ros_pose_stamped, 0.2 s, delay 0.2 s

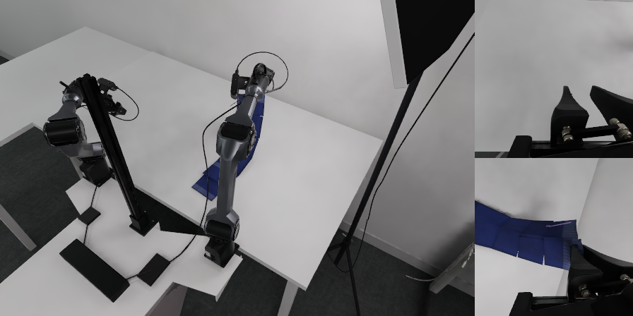R 482 -89 254, 45 45 -77, 71 35 62, 12. L 203 359 160, 63 0 -77, 1 -100 1, 41. Camera -423 -622 1002, 58 37 -73, 55 -83 1
right_pose: {position: {x: 0.4824, y: -0.0888, z: 0.2536}, orientation: {x: 0.469, y: 0.815, z: 0.327, w: 0.087}}
right_gripper: {position: 0.0119}
left_pose: {position: {x: 0.2029, y: 0.3586, z: 0.1600}, orientation: {x: 0.942, y: 0.007, z: 0.336, w: 0.003}}
left_gripper: {position: 0.0413}

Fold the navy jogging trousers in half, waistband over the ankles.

right_pose: {position: {x: 0.4709, y: -0.0485, z: 0.3543}, orientation: {x: 0.366, y: 0.815, z: 0.430, w: 0.129}}
right_gripper: {position: 0.0000}
left_pose: {position: {x: 0.2031, y: 0.3583, z: 0.1602}, orientation: {x: 0.942, y: 0.007, z: 0.336, w: 0.003}}
left_gripper: {position: 0.0414}
